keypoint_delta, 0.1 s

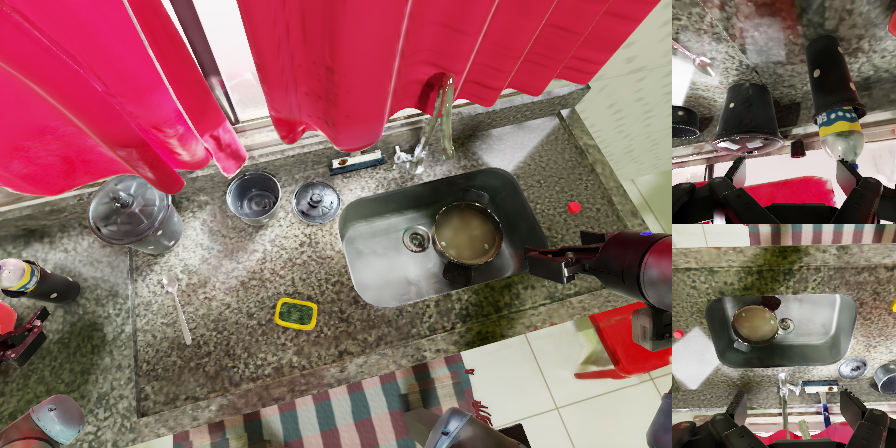R 320 511 170, -11 88 46, -97 0 -24, 88. L -579 679 108, 3 48 88, -99 -8 8, 87. Camera 919, 0 93 37, 100 0 0

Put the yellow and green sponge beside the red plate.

L533458498521504509524514477
